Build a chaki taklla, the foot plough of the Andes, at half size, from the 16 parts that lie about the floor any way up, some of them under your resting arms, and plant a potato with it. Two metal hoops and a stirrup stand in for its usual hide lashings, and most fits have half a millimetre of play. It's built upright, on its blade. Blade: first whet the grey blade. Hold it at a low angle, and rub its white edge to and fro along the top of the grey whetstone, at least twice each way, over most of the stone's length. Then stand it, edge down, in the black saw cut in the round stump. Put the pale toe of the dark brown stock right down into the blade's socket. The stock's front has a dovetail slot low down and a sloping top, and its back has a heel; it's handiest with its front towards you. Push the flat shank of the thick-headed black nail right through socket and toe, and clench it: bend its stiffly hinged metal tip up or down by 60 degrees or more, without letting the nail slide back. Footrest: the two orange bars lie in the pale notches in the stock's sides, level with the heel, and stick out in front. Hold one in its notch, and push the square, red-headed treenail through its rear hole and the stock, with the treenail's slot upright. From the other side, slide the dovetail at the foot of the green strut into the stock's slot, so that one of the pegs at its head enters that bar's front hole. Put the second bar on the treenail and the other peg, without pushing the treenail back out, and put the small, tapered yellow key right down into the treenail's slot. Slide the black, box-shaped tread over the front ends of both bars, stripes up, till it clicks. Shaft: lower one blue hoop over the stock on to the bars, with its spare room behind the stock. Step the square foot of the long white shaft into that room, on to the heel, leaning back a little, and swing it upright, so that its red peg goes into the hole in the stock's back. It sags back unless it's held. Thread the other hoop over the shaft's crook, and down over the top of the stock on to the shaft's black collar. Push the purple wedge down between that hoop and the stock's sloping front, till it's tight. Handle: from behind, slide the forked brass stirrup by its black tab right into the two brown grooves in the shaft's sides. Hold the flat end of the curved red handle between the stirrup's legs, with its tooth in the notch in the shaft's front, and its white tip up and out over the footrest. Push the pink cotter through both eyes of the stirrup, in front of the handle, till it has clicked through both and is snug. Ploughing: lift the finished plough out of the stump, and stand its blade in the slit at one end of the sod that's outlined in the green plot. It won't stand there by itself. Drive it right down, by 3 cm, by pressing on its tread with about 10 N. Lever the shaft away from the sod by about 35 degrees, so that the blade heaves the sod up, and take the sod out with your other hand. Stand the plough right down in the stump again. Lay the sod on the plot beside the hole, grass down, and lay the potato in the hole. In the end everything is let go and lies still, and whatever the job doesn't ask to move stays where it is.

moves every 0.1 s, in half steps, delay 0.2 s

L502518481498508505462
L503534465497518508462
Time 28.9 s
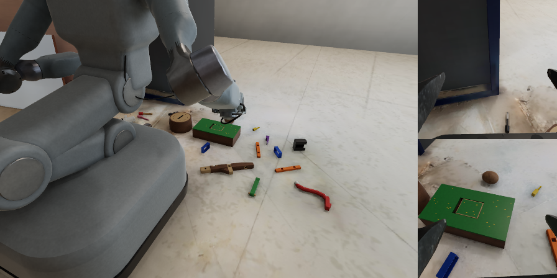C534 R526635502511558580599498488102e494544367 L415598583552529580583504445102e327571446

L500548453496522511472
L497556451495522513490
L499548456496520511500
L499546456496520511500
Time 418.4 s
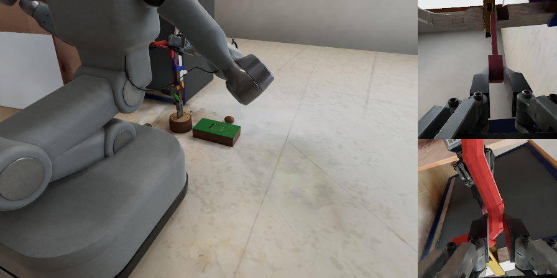C534 R451566547431508572519406530016e527561405 L437572572596503526496600504015e299513531

R495500504
R491498509499502498490
R489498510498502496490
R486496504498500496490
R492496502
R496496500
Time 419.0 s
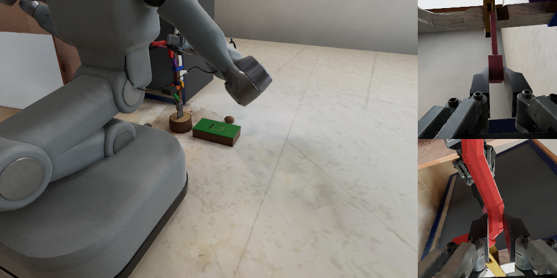C534 R450566549432510572518407531016e526563407 L437572572596503526496600504015e299513531

R497498499
R497498499
R497498499
R497498499
R497498499
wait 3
R503500505
R505500511
R505500511
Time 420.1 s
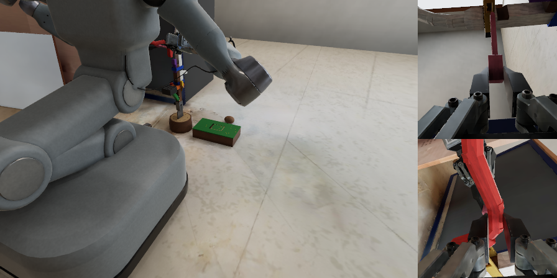C534 R449566549432511572518407531016e526563408 L437572572596503526496600504015e299513531

R506502508
R505502506
R506500508
R506500508
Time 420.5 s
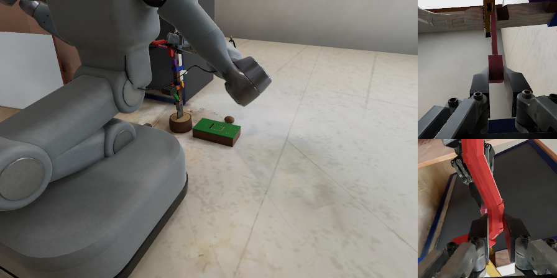C534 R450566551432511572518406531016e526564409 L437572572596503526496600504015e299513531

R507500510
R508502512
R508500512
R508500512
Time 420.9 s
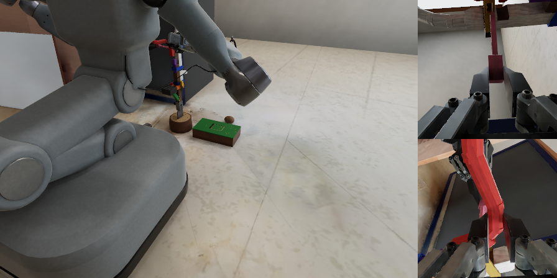C534 R451566553432511572518406531016e527565411 L437572572596503526496600504015e299513531

R508500512
R507502510
R507502510
R508502512
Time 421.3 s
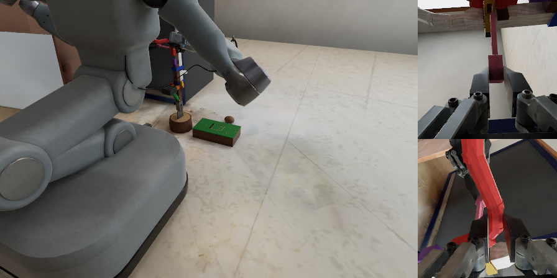C534 R452565555432511572518406531016e527566413 L437572572596503526496600504015e299513531

R510500511
R509500509
R506500508
R506502508
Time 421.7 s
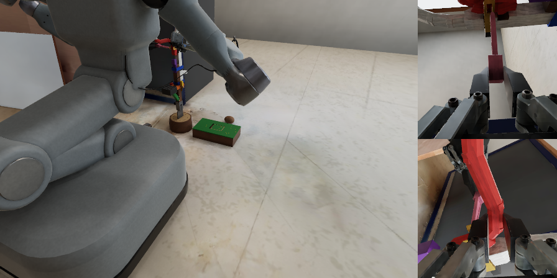C534 R454566557432511572518406531016e527566414 L437572572596503526496600504015e299513531

R507502510498500501490
R508500512
R508500512496502502490
R510500511
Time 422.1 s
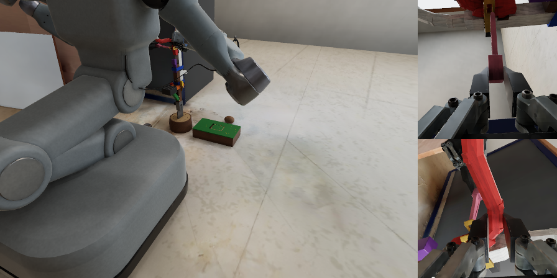C534 R455566559432511572518407531016e527567416 L437572572596503526496600504015e299513531

R510500511496500502490
R509500514
R509502514498500501490
R509500509
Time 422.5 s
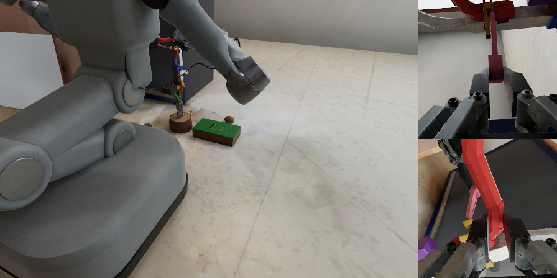C534 R456565560432512572519408533016e528567418 L437572572596503526496600504015e299513531

R508498507498502501490
R504498505
R504498503
R504500503
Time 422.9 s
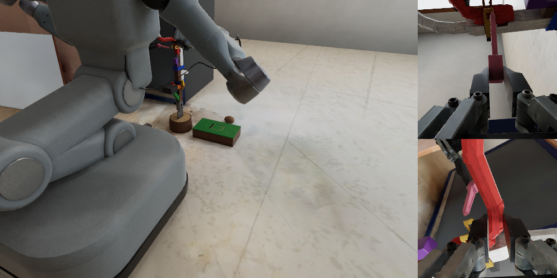C534 R457566562432513572520408535016e528567420 L437572572596503526496600504015e299513531

R504500503
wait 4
R504498503
R507498506501498502490
R506498504
R506500504
hold
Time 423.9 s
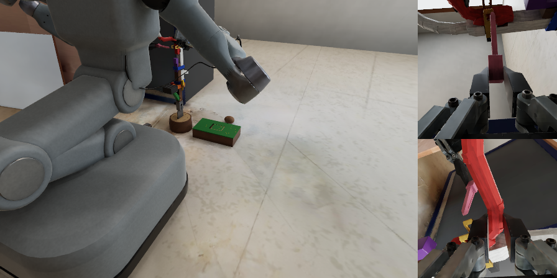C534 R457565562431512571520408535016e528567420 L437572572596503526496600504015e299513531

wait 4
L505500506499502498490
L510500511496502497490
L510500513495500498490
L508498507
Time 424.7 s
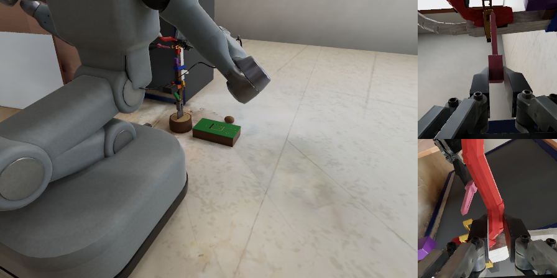C534 R457565562431512571520408535016e529567420 L438573572597502526497600502015e300513532

L508498507499502498490
L510498511496502497490
L509496515
L506496508
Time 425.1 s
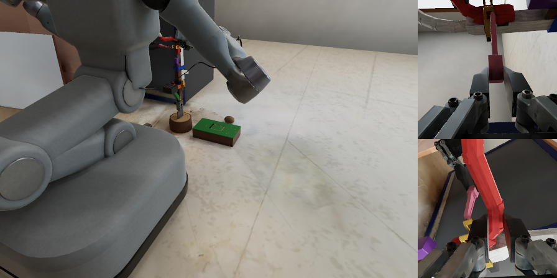C534 R457565562431512571520408535016e529567420 L439573574597502525498600500015e301514534

L502498504
hold
hold
L506498499499498498490
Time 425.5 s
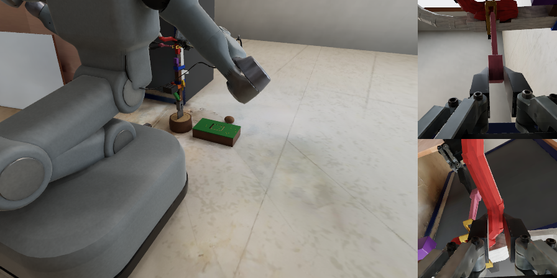C534 R457565563431512571520408535016e529567420 L440573575597501525499600499015e302515535

L512498497
L512498492
L507498492
L506500495
L506500495
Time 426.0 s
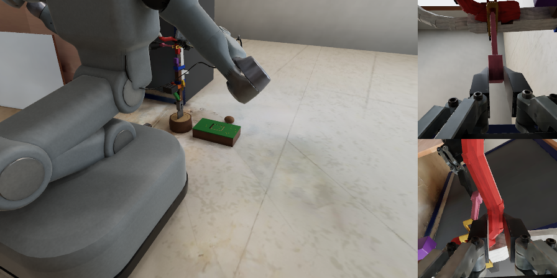C534 R458565563431512571520408535016e529567420 L442572575597501526500600499015e303515536

L510500493
L511498490
L513498490
L515498489
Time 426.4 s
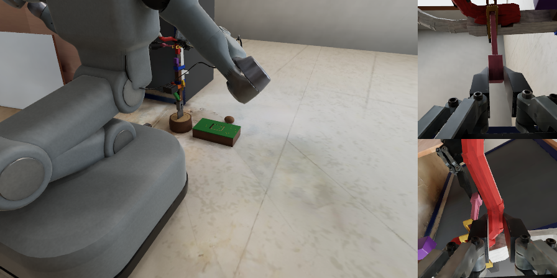C534 R458565563431512571520408535016e529567420 L443572574597501526500600499015e303516537

L512498492
L510498493
L512498492
L512498492
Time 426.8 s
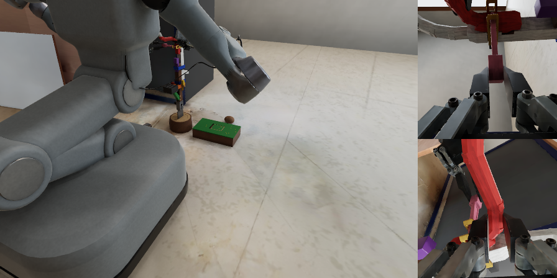C534 R458565563431512572520408535016e529567420 L446572573597501526500600499015e304516538

L512498492
L512500492
L510498493
L510498493
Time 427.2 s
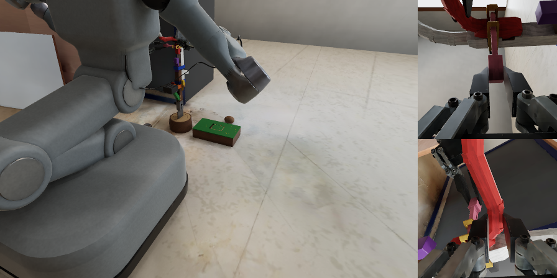C534 R458565563431512572520408534016e529567420 L448572571597501526500600499015e305517539

L514498491
L510498493
L508498494
L510500493
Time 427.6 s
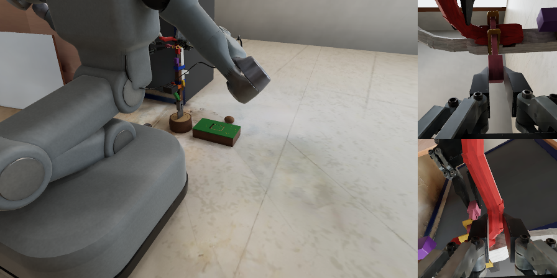C534 R458565563431512572520408534016e529567420 L450572570597501526500600499015e306518540

L509500496
hold
hold
hold
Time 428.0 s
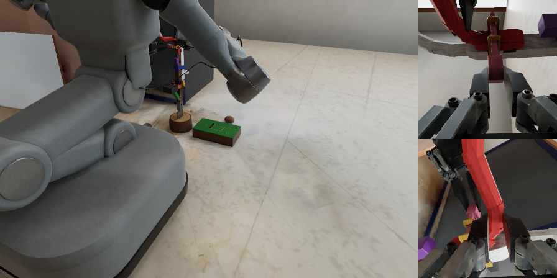C534 R458565563431512572520408534016e529567420 L451572569597501526500600499015e307518541

L499498498
hold
L503498496
L506498495
L510498493
L512498492
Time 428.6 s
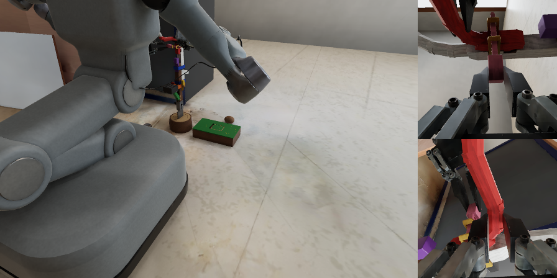C534 R458565563431512572520408534016e529567420 L452572569597501526500600499015e307518541

L512498492
L513498490
L513498490
L513498490
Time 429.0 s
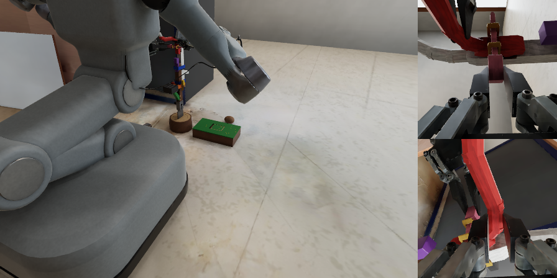C534 R458565563431512572520408534016e529567420 L453572568597501526499600499015e308519542

L513498490
R500500500 L500500500500500500490
R500500500 L500500500
hold
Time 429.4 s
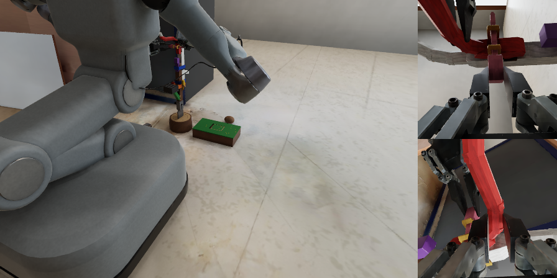C534 R459565563432512572520408534016e529567420 L454572567596501527500600499015e309520543

hold
hold
L502500499500500500517
L502500499500500500517
L501500497500500500514
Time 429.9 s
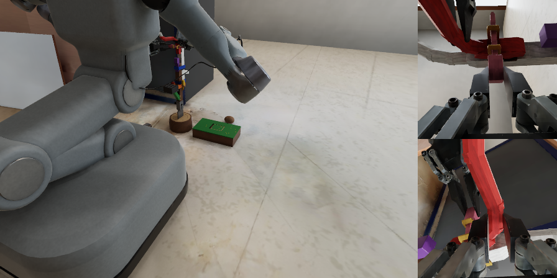C534 R458565563431512572520408534016e529567421 L454572567596501527500600499015e309520543

L497502499500500500505
L499500498
hold
hold
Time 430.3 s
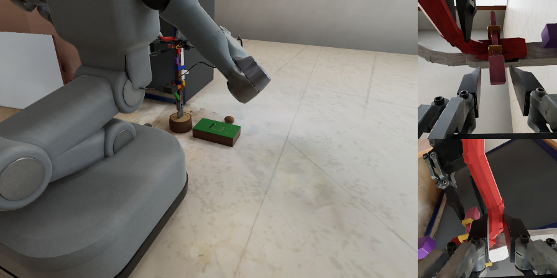C534 R458565563431512571520408535016e529567421 L455572567596501527500600499031e309520543

hold
L485500496
L472500491
L460502490
L463504487
L473504490
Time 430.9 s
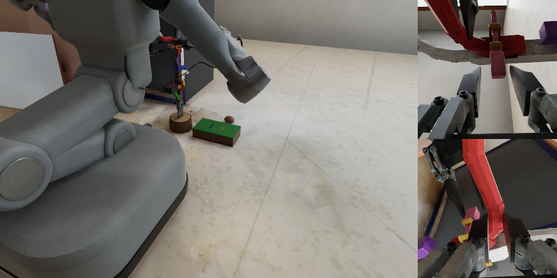C534 R458565563431512571520408535016e529567421 L451572567596500527500600499031e307519541

R499500494502502499490 L478502491
R497500488504502498490 L479502492
R496500486 L480504494
R496500486504498500490 L488502494
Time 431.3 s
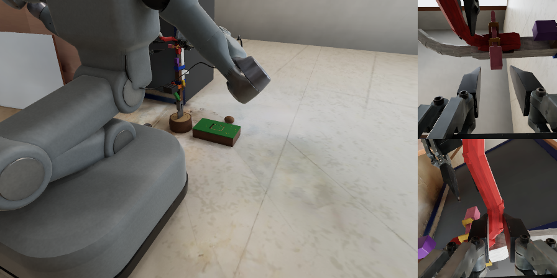C534 R458565562432512572520408534016e528567420 L446572565596500527500600499031e303517537

R495500485 L496502495
R494500487502500499490 L500502496
R491500485504500498490 L498502496
R490500483 L498502496
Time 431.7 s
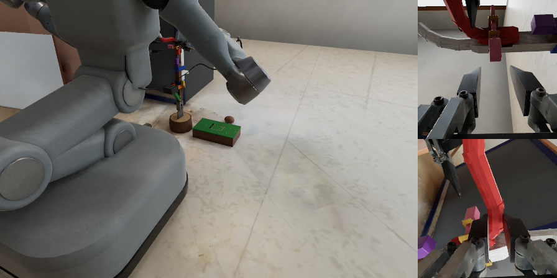C534 R458565560432510573520407532016e528567417 L444572565596501527500600499031e302516535

R491500486503498501490 L498502496
R493498490
R492498493e506492499
R493500494
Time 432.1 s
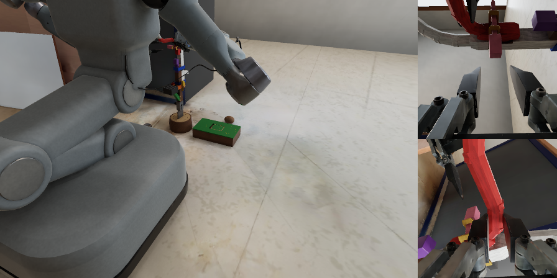C534 R458565559433509573519406530016e528566415 L444572565596501527500600499031e302516535

R491500495
R493498494
R493498494
R493500494
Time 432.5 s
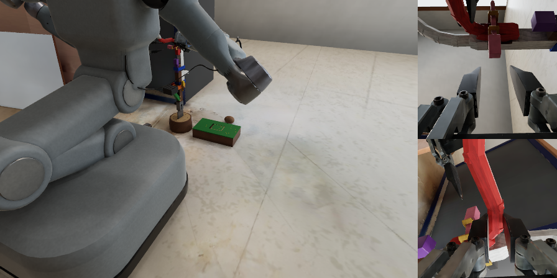C534 R458565558432509573519406529016e528565415 L444572564596501527500600499031e302516535

R493500494
R493498494
R493498494
R491500495
R491500495
R493498494
R493498494
R491500495
R491500495
R493498494
R493498494
R491500495
R491500495
R493498494
R493498494
R491500495
R491500495
R493498494
R493498494500498500517
R491500495500498500517
R491500495500498500514
R493502494500498500505
R493502494
R493502494
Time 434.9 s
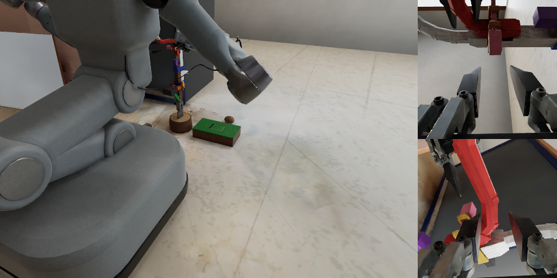C534 R458565558433509573519406529031e528565414 L444572564596501527500600499031e302516535

R491502495
R508500479 L494486505494500507519
R524496462 L485470511486500513519
R539512457495500503540 L481446520483498515513
R543528455488502503540 L481440520482500517500
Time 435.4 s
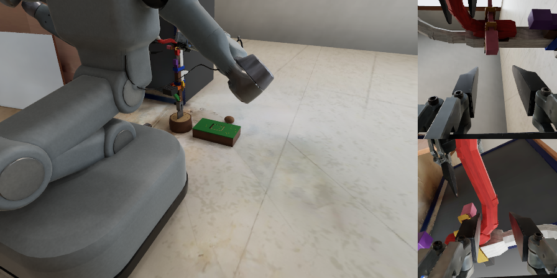C534 R460564556432509573519406529032e529563412 L442572565596506527495600494041e300514532

R535530466490502502540 L487448515490500511500
R528542480486502504539 L490452516492500511500
R531560485479504508528e515472491 L484458514485500516500
R534572484477504507515e516470492 L483446519489500514500
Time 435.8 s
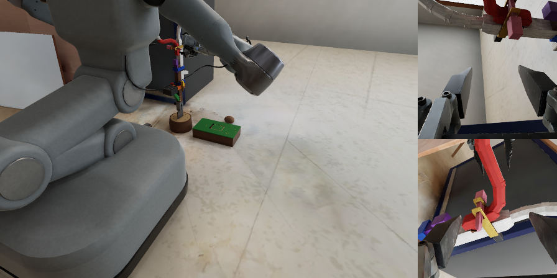C534 R468568549433511573521408533080e533553404 L438564568594521525484597482049e293508519

R519548489485502505500 L493462512494500507500
R516548488485502505500 L491466513494500507500
R524560484481504507500 L484464514487500515500
R534574482477506508500 L482450522487498515500
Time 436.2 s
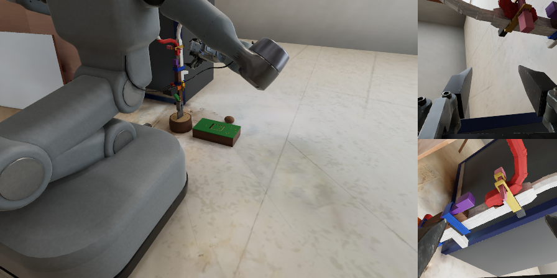C534 R474578548435517574526414543101e535549403 L436557571592532523475593472049e290507512

R518548487485502505500 L492464515494500507500
R518548487486502504500 L490470516494500510500
R524558486481504507500 L485470516484500514500
R534574482477504508500 L485454525487498515500
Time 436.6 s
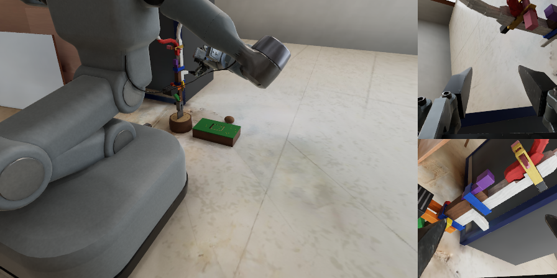C534 R480588546437523574532420552101e535548403 L433552572589542519466587464049e289508510

R518546487486502504500 L490472520495498509500
R519546489486504504500 L494476516494500505500
R524556486481504507500 L492482511483500510500
R534572484477504507500 L494474520484498512500
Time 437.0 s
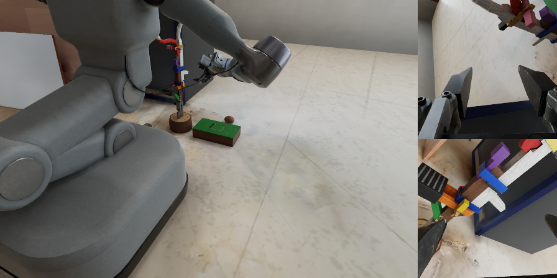C534 R485599544438528573536428559101e536548403 L430547575584551515459580456049e290508513

R521546488485504505500 L497480517493498508500
R519546489486504507500 L500490513490500507500
R522558485482504509500 L502496508482500509500
R533570485479504508500 L504492514480500509500
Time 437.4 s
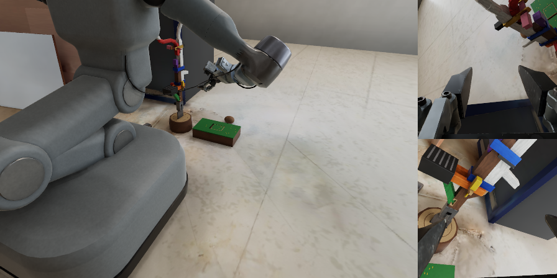C534 R491609542439534571541437566101e536548405 L429545576580559509453571448049e293508519

R519544489486502504500 L501492511489500505500
R520544491485504505500 L505500511489498505500
R523556487480504509500 L511512504481498507500
R532570483477506508500 L516512506478500506500
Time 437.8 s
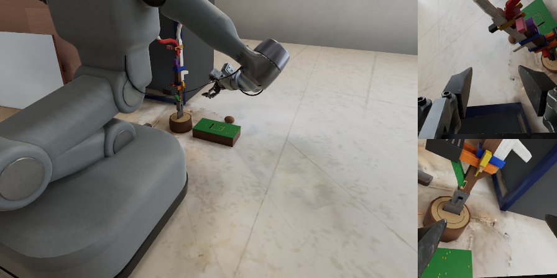C534 R497619540439540569546447571101e536550407 L430545578577564501449562440049e296508526

R519546489486504504500 L508510507486500504500
R517544490486502504500 L512518506485500505500
R523556487482504509500 L517530499478500504500
R533570485479506508500 L522536499476498505500
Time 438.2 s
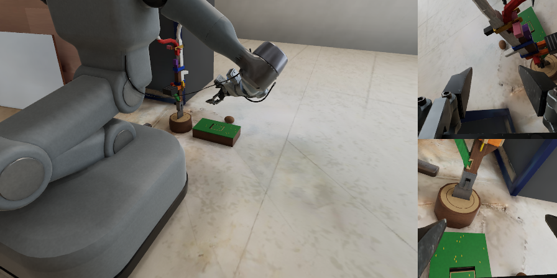C534 R503629538440545566550457575101e536553409 L433547578575566493447552433049e300507533

R518546487486504504500 L511524504486498504500
R519544489487504506500e489524514 L518528500486500502500
R524556486482504509500e487530524 L527540496478500501500
R535568486477506508500 L532552494474500501500
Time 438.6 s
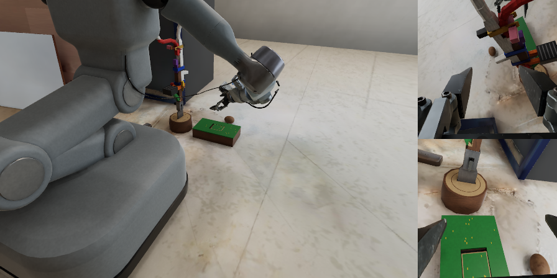C534 R508639536440550563554468578101e535557413 L436553578573567485446542427049e304507539

R523542492486504504500 L518532500485498501500
R517542490486504504500 L520538500483498501500
R522556485482504509500 L533548495476498500500
R524558486482504509500 L532556494477500502500e540504538
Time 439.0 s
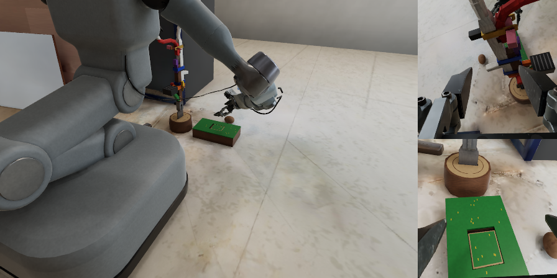C534 R514649534440554559558479579101e533561418 L441561577573564475446531422049e310508545

R521548488485504505500 L531554496477500502500e542506538
R515538491488502503500 L535556499474498501500
R509530491491502504500 L532554498476498500500
R501518493495500503500 L528548498480498500500
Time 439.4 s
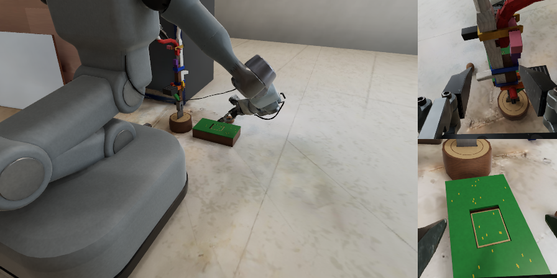C534 R519658533439558555561490579101e532565423 L449572575573559464446517417049e318510552

R495508494 L525538497485498501500
R491504495 L522534494487500502500
R491504495 L518526496489500501500
R491504495 L513520498492500502500
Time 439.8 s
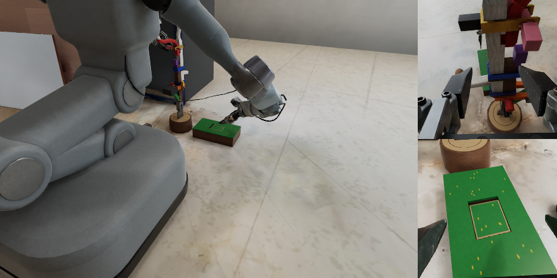C534 R521661532439559554562493578101e532566426 L455581573573554458447505416049e325515557

R494502496 L510514498
R496502497 L512510497
R496502497 L513508494
R496502497 L513508494
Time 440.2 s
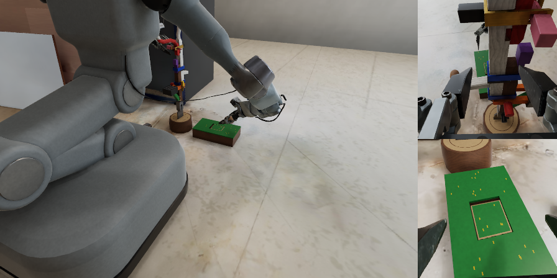C534 R520661532439559553562493578101e532566426 L457585573572552455447502415049e329517559

R494502496 L510508493497500499500
R494502496 L512508492
R495502498 L507506497
R495502498 L504500500
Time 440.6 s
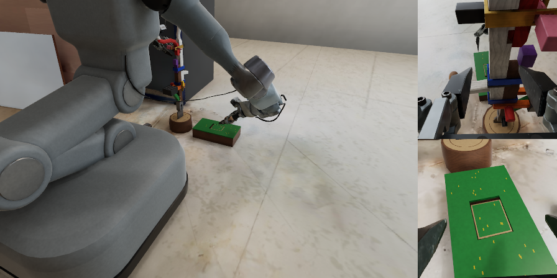C534 R520661532439559553562493578101e532566426 L459587571573552455447501415049e330518560

R495502498
R496502497
R496502497
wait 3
L508508489500498500491
L515514480502498499491
L513516472503500501494
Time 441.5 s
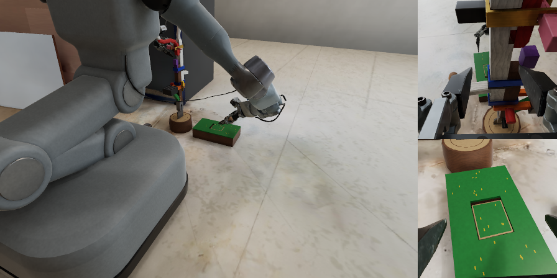C534 R520661532439559553561493579101e532566426 L461587571573551456448501415047e331518560

L507510481
L507508488
L511510490
L510512489
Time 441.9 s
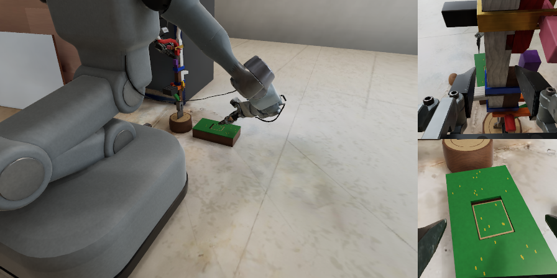C534 R520661531439559553561493579101e532566426 L463589568573552456448502415041e331519560

L508510489
L507510492
L509510491
L509510491
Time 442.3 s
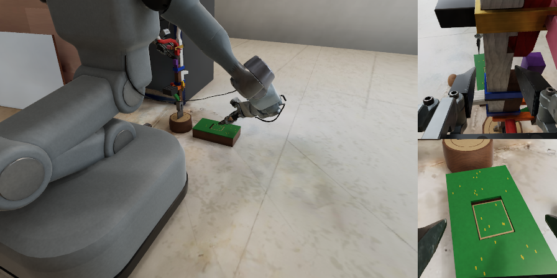C534 R520661531439559553561493579101e532566426 L465591566573552456448502415041e332520561

L504506494500500500460
L501502497500500500460
L499502498500500500472
L497502499500500500478
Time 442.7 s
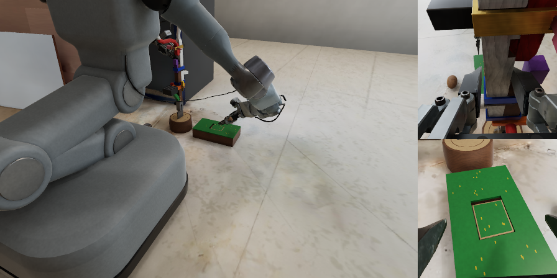C534 R520661531439559553561493579101e532566426 L467592565573552456448502415027e333520561

L497502499500500500478
L497502499500500500478
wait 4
L500484500
L500468500
L503450501501500497490
L506434499503500488490
